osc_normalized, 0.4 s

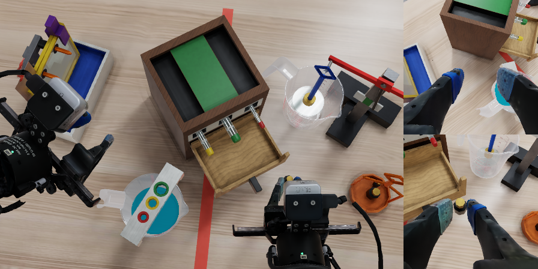R 287 -118 116, 86 10 -50, 15 -99 6, 14. L 296 142 230, 58 -46 -67, -61 -79 1, 35. Camera 132 -12 818, 28 4 -96, 13 -99 0

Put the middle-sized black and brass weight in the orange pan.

[-0.030, -0.267, -0.109, 0.031, -0.008, -0.240, 1.00, 0.000, 0.000, 0.000, 0.000, 0.000, 0.000, 0.24]
